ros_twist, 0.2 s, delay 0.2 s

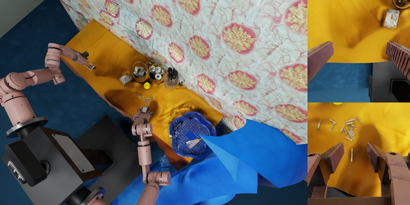R 473 3 61, 49 29 -82, 49 -87 -2, 42. L 396 439 220, 30 -1 -95, 2 -100 1, 81. Camera 295 -259 1365, 18 19 -96, 73 -69 0

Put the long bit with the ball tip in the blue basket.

right_twist: {linear: {x: 0.002, y: 0.000, z: 0.001}, angular: {x: 0.00, y: 0.00, z: 0.00}}
right_gripper: {position: 0.041}
left_twist: {linear: {x: 0.000, y: 0.000, z: 0.000}, angular: {x: 0.00, y: 0.00, z: 0.00}}
left_gripper: {position: 0.081}
